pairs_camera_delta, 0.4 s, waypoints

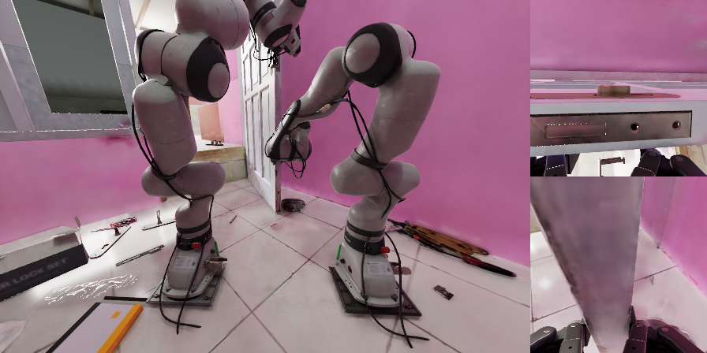R 71 -81 1013, -24 39 89, 95 -11 30, 39. L 22 -597 873, -22 -10 97, 8 99 12, 60. Camera 537, -2 -96 -28

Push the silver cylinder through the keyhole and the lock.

R: position x=+1 y=+2 z=-6 rotation rx=-0.1 ry=-0.2 rz=-0.2 grip=-39 | L: position x=+3 y=+3 z=-1 rotation rx=-0.2 ry=-0.3 rz=+0.3 grip=+1
